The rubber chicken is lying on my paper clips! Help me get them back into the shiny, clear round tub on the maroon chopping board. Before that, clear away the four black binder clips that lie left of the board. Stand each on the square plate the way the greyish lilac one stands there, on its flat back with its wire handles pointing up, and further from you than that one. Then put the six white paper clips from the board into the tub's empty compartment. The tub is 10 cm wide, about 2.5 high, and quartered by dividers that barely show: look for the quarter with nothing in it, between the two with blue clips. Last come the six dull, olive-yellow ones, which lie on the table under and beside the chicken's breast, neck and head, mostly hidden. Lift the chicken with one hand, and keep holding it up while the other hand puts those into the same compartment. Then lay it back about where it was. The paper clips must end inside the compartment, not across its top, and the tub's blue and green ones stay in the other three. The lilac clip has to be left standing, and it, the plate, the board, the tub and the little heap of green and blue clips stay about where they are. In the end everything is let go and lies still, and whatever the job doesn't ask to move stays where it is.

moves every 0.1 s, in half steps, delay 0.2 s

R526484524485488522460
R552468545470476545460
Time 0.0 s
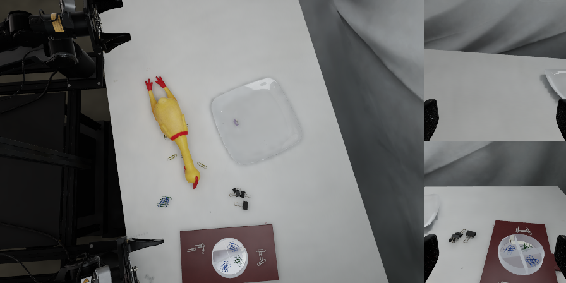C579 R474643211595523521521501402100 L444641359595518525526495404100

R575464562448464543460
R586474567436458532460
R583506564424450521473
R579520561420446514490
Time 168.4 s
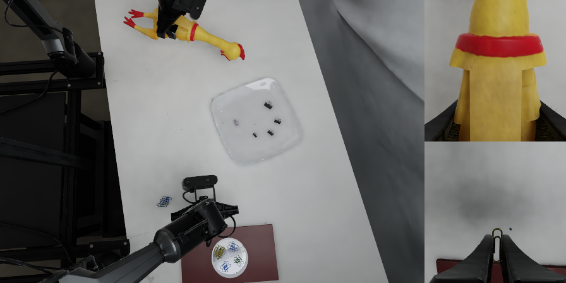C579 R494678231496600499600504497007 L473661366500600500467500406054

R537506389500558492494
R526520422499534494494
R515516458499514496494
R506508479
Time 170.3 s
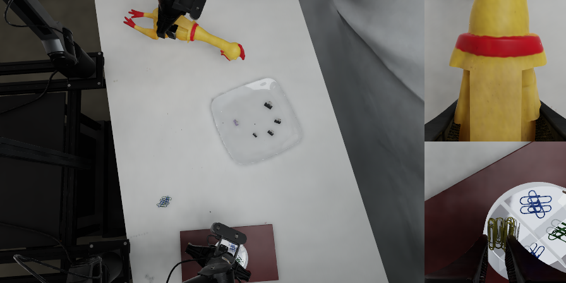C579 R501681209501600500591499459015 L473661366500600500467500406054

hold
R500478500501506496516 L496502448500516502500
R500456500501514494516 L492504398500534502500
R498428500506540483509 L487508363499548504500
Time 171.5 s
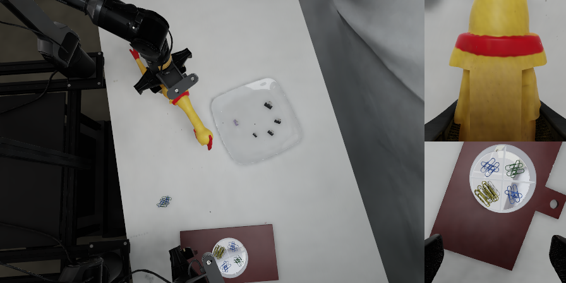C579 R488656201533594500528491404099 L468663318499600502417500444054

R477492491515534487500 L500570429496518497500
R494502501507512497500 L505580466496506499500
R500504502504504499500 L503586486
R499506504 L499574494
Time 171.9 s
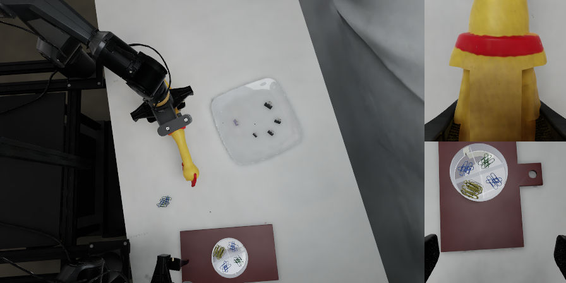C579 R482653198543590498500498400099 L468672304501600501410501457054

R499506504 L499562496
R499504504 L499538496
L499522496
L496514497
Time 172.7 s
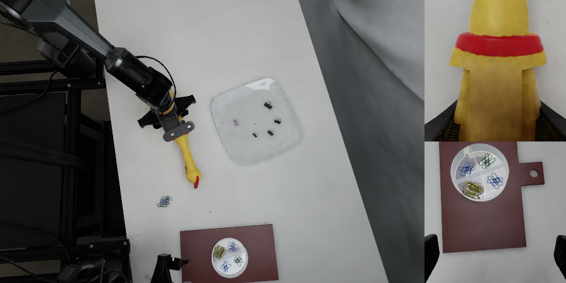C579 R482653198543590499499500400099 L468682303501600500410500456054

L498502500
hold
hold
hold
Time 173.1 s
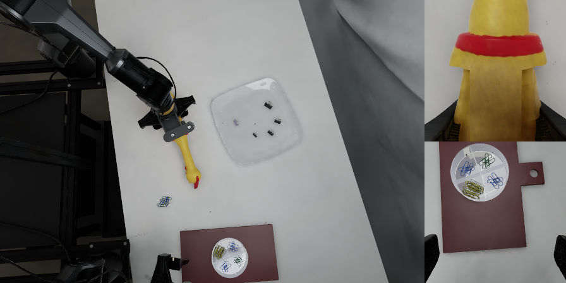C579 R482653198543590499499500400099 L468682303500600500410500456054

L500500500502500500540
L500500500500500500540
L500500500500500500530
L500500500500502500511
hold
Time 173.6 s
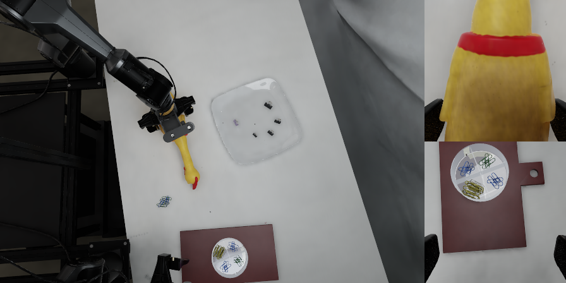C579 R482653198543590499499500400099 L468682303500600500410500456096

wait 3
L500466502
L500434502
L500406502
L499392504
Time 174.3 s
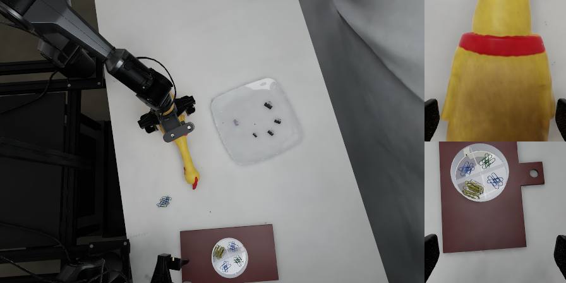C579 R482653198543590499499500400099 L468680303500600499410500456099

L490392527500500498500
L482396549499502496500
L471408582498502491500
L464418605497502487500
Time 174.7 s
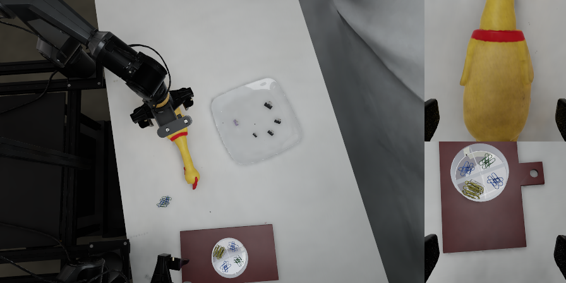C579 R482653198543590499499500400099 L467664304502600498410501457099

L457430620497498483500
L454434623498496481500
L468456585501496486500
L480478547503498495500
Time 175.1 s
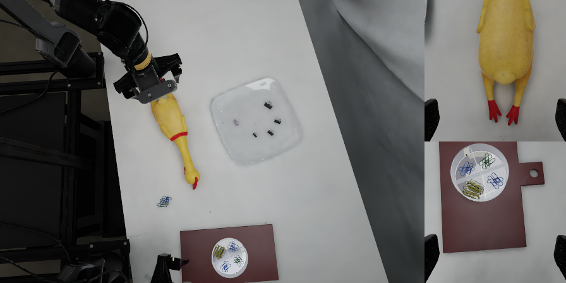C579 R482653198543590499499500400099 L462650321512599495410508456099

L490494518
L493498513
L494498511
L494498509
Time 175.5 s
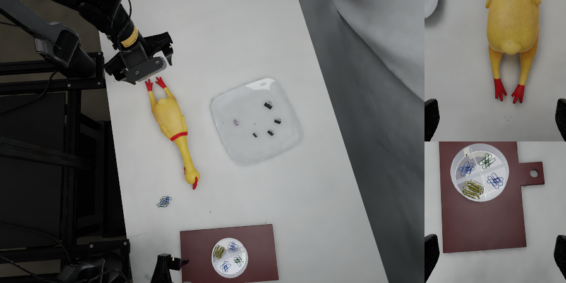C579 R482653198543590499499500400099 L460648326514599495411510456099

L496498507
L496498507
L499500506
L500500502
hold
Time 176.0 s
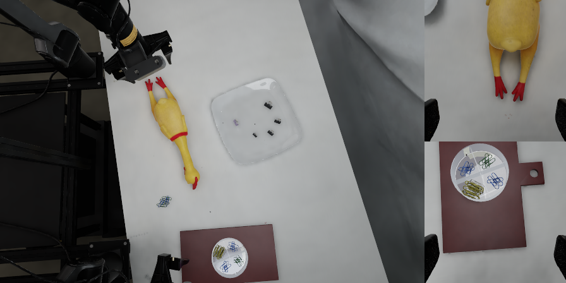C579 R482653198543590499499500400099 L459648327514599496411511456099

hold
hold
hold
hold
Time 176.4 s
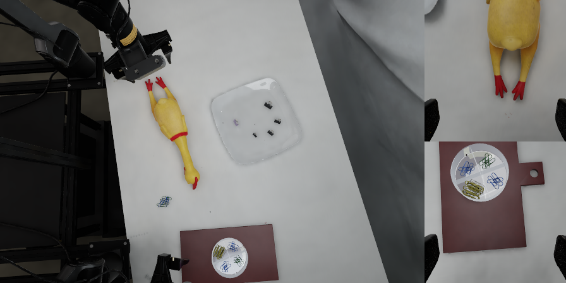C579 R482653198543590499499500400099 L459648327514599496411511456099

hold
hold
hold
hold
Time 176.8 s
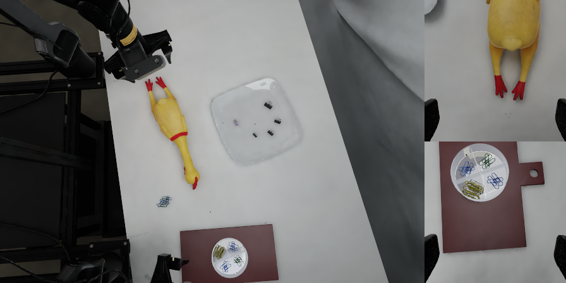C579 R482653198543590499499500400099 L459648327514599496411511456099

hold
hold
hold
hold
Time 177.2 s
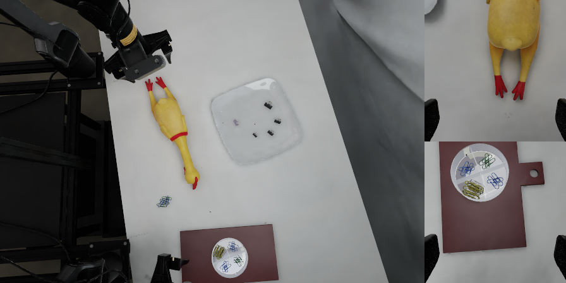C579 R482653198543590499499500400099 L459648327514599496411511456099

done
